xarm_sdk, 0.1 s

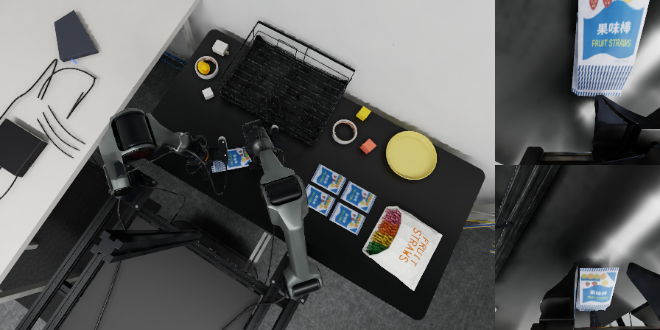R 299 8 39, -2 -1 -100, -79 -61 2, 84. L 191 139 18, 5 -6 -100, -79 -61 0, 0. Camera 54 -104 1081, 18 11 -98, 48 -88 0
right.set_servo_cartesian([298.7, 8.1, 38.7, 178.7, 0.0, -52.2])
right.set_gripper_position(714)
left.set_servo_cartesian([190.9, 139.3, 17.6, -179.8, -4.6, -52.4])
left.set_gripper_position(0)

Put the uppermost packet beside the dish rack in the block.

right.set_servo_cartesian([297.8, 11.0, 33.7, 178.8, -0.5, -51.7])
right.set_gripper_position(715)
left.set_servo_cartesian([192.5, 137.9, 15.6, -179.7, -4.6, -52.5])
